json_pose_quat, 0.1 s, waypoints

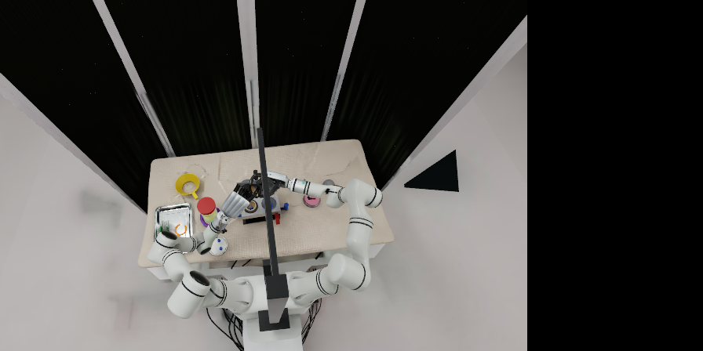R 381 19 321, -53 81 24, 85 53 9, 58, tips -19 82 130, -34 129 151, -43 76 115, -55 77 96, -72 81 90. L 375 32 324, 53 -81 -24, -16 -38 91, 78, tips 14 73 136, 29 137 154, 28 82 89, 43 83 79, 60 85 70. Camera -151 24 1340, 51 -3 -86, -9 -100 -2
{"right": {"position": [0.381, 0.019, 0.321], "rotation": [0.675, -0.270, -0.554, -0.405], "gripper": 0.058, "thumb": [-0.019, 0.082, 0.130], "index": [-0.034, 0.129, 0.151], "middle": [-0.043, 0.076, 0.115], "ring": [-0.055, 0.077, 0.096], "little": [-0.072, 0.081, 0.090]}, "left": {"position": [0.375, 0.032, 0.324], "rotation": [0.550, 0.783, 0.092, 0.275], "gripper": 0.078, "thumb": [0.014, 0.073, 0.136], "index": [0.029, 0.137, 0.154], "middle": [0.028, 0.082, 0.089], "ring": [0.043, 0.083, 0.079], "little": [0.060, 0.085, 0.070]}}

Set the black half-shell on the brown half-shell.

{"right": {"position": [0.381, 0.019, 0.320], "rotation": [0.678, -0.270, -0.553, -0.403], "gripper": 0.038, "thumb": [-0.019, 0.081, 0.131]}, "left": {"position": [0.351, 0.069, 0.335], "rotation": [0.549, 0.784, 0.092, 0.275], "gripper": 0.085, "thumb": [0.014, 0.074, 0.136], "index": [0.029, 0.136, 0.155]}}
